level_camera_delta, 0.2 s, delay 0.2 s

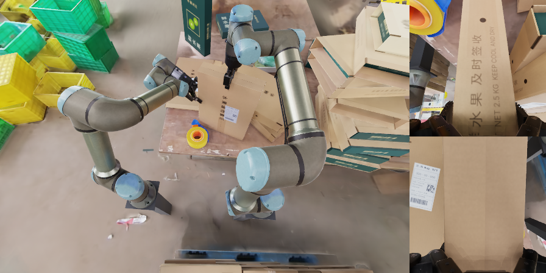R 124 651 639, 0 100 0, -41 0 -91, 75. L 1 819 694, 79 49 -35, 41 0 91, 79. Camera 1363, 0 88 47, 100 0 0

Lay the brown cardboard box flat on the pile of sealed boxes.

R500499499500500500460 L500501500500500501508
